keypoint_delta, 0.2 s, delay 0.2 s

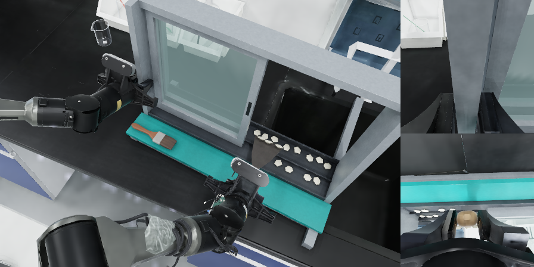R 131 709 301, 33 71 63, -87 -3 49, 26. L -122 649 567, 44 41 80, 88 0 -48, 15. Camera 817, 3 84 54, 100 -4 0

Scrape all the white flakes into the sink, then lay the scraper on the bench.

R549490500475502512520503486 L500500500486500507514500493
